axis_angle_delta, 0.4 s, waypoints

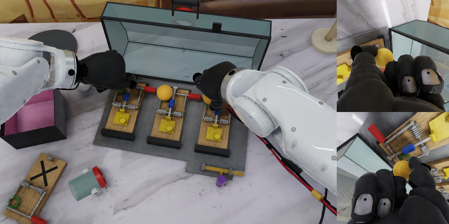R 547 -83 64, 0 1 -100, -100 -10 0, 36, tips -60 -106 192, -48 -153 203, -50 -116 104, -25 -109 113, -14 -107 107. L 591 154 71, 31 -7 -95, 35 -92 18, 35, tips -25 113 211, -11 149 210, -23 116 122, -2 109 119, 11 106 111. Camera 158 -5 698, 47 4 -88, 2 -100 -4

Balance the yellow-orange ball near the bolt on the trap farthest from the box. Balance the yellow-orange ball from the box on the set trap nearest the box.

right position: -0.2 0.0 -1.1; rotation: -0.85 0.31 0.44 0.2; gripper: 2.8; thumb: 0.0 0.0 0.0; index: 0.0 -0.1 0.0; middle: 0.0 0.0 0.0; ring: 0.0 0.0 0.0
left position: -0.3 -0.2 -1.3; rotation: 0.14 0.96 -0.25 0.3; gripper: 2.7; thumb: 0.0 0.0 0.0; index: 0.0 0.0 0.0; little: 0.0 0.0 0.0
